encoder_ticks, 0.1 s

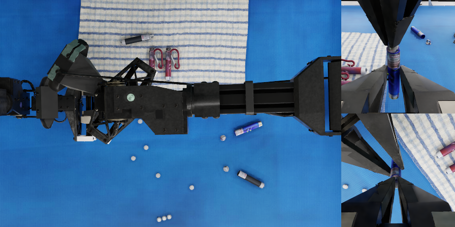R joints 1 36 -30 -2 81 36, 3 66 115, 4 6 -100, 82 -58 0, 1. L joints 0 29 63 1 -92 -1, 0 71 76, -1 -100 -1, -100 1 0, 12. Camera -20 -14 860, 0 -1 -100, -2 -100 1
2059,2454,1710,2021,2966,2457,1,2049,2380,2764,2057,1006,2040,12

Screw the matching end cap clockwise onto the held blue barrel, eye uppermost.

2063,2469,1694,2009,2980,2589,0,2049,2379,2765,2059,1005,2040,0
